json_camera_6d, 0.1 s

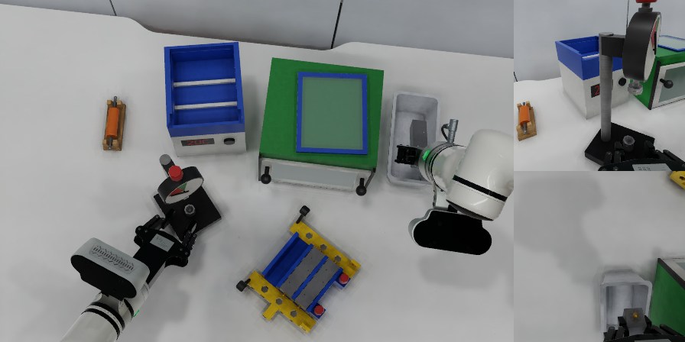R 248 -25 977, 6 -10 99, -99 -13 5, 22. L -121 83 1004, 40 -57 71, 89 44 -15, 32. Camera 1025, 0 -32 -95
{"right": {"position": [0.248, -0.025, 0.977], "rotation": [-0.123, 0.986, 0.109, -0.991, -0.128, 0.046], "gripper": 0.022}, "left": {"position": [-0.121, 0.083, 1.004], "rotation": [0.227, -0.693, -0.684, 0.888, 0.436, -0.147], "gripper": 0.032}}

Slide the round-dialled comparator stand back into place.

{"right": {"position": [0.248, -0.024, 0.977], "rotation": [-0.122, 0.987, 0.108, -0.991, -0.128, 0.046], "gripper": 0.000}, "left": {"position": [-0.121, 0.083, 1.004], "rotation": [0.226, -0.693, -0.684, 0.888, 0.435, -0.147], "gripper": 0.033}}
